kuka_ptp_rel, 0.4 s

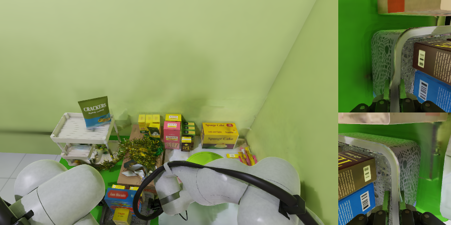R joints 5 13 50 -147 114 165 -56, 245 156 75, -2 63 -78, -2 -78 -63, 15. L joints -8 2 53 -155 -32 125 73, 257 388 77, 1 -59 -81, 0 -81 59, 14. Camera -44 60 1073, 70 1 -71, 3 -100 1

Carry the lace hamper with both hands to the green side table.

R: PTP_REL {A1 -0.15, A2 -0.06, A3 0.04, A4 -0.08, A5 -0.81, A6 -0.20, A7 0.74}
R: GRIP(0.4)
L: PTP_REL {A1 -0.14, A2 -0.12, A3 0.26, A4 -0.16, A5 -0.32, A6 0.09, A7 0.03}
L: GRIP(0.2)
